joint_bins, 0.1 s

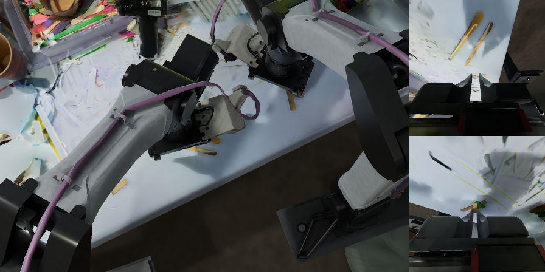R joints 7 97 54 -49 1 -39, 237 -225 13, -3 -2 -100, 71 -70 -1, 8. L joints -47 100 69 -60 0 46, 211 43 59, 0 0 -100, -100 5 0, 18. Camera -1 -1 853, 24 -4 -97, -33 -94 -4

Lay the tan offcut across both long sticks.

135 128 136 121 128 155 0 136 123 124 126 128 107 51
